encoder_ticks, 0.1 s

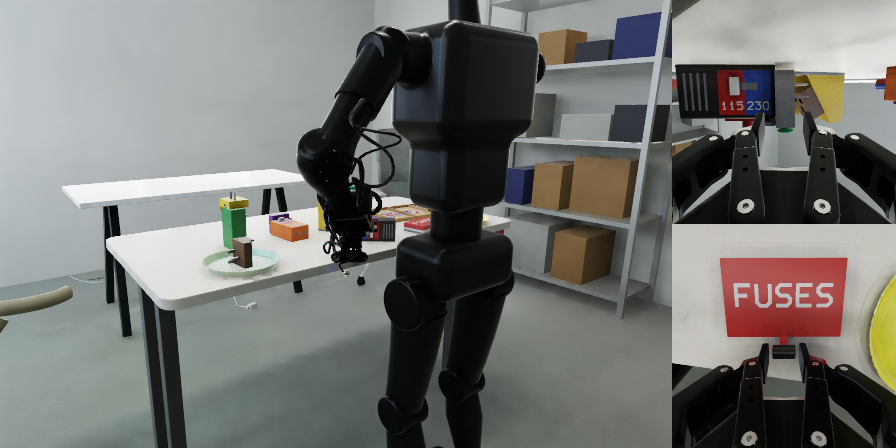R joints 86 -31 -44 113 -37 -4 -35, 239 -219 41, 13 2 -99, 17 -98 0, 33. L joints 6 25 -27 -84 -26 -33 -11, 269 103 60, 76 -61 -23, 63 78 0, 38. Camera -728 878 369, 79 -57 -23, -59 -81 0
3031,1692,1545,3339,1630,1999,1651,33,2122,2330,1740,1097,1755,1672,1927,38

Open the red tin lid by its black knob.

3031,1692,1544,3339,1629,2000,1652,0,2122,2330,1740,1097,1755,1672,1927,38
